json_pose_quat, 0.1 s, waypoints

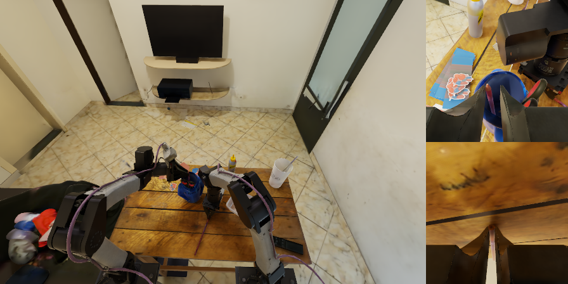R 236 -35 12, -18 5 -98, -32 -95 1, 6. L 365 76 176, 31 -93 -22, -93 -34 12, 17. Camera -88 -64 832, 70 2 -71, 3 -100 0
{"right": {"position": [0.236, -0.035, 0.012], "rotation": [0.010, -0.983, 0.161, 0.091], "gripper": 0.006}, "left": {"position": [0.365, 0.076, 0.176], "rotation": [0.395, 0.659, -0.418, 0.485], "gripper": 0.017}}

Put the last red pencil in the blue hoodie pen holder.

{"right": {"position": [0.236, -0.035, 0.022], "rotation": [0.011, -0.983, 0.161, 0.086], "gripper": 0.000}, "left": {"position": [0.366, 0.076, 0.176], "rotation": [0.394, 0.664, -0.418, 0.480], "gripper": 0.018}}
